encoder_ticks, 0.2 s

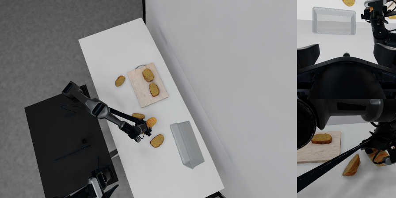R joints 0 2 -30 2 63 -1, 106 -289 344, 85 9 -51, -11 99 1, 100. L joints -56 156 -131 27 63 96, 383 -106 68, 41 8 -91, 30 -95 6, 60. Camera 374 -150 1183, 8 20 -98, 92 -38 0
2046,2075,1709,2073,2769,2037,100,1415,3827,556,2355,2762,3135,60

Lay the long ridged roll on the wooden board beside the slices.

2046,2075,1709,2073,2769,2037,100,1434,3751,598,2356,2781,3058,57
